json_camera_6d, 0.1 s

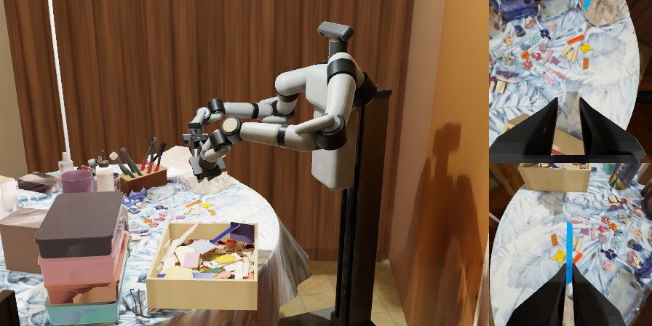R -180 -14 2060, 3 88 -48, -100 2 -3, 7. L -132 51 1801, -19 57 80, 92 -19 35, 30. Camera 856, 0 -94 -34
{"right": {"position": [-0.180, -0.014, 2.060], "rotation": [0.016, -0.477, -0.879, -0.999, 0.022, -0.030], "gripper": 0.007}, "left": {"position": [-0.132, 0.051, 1.801], "rotation": [-0.355, -0.797, 0.489, 0.916, -0.192, 0.353], "gripper": 0.030}}

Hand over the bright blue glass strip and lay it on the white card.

{"right": {"position": [-0.184, -0.027, 2.133], "rotation": [-0.125, -0.464, -0.877, -0.990, 0.004, 0.140], "gripper": 0.002}, "left": {"position": [-0.129, 0.068, 1.728], "rotation": [-0.518, -0.726, 0.454, 0.818, -0.265, 0.510], "gripper": 0.023}}
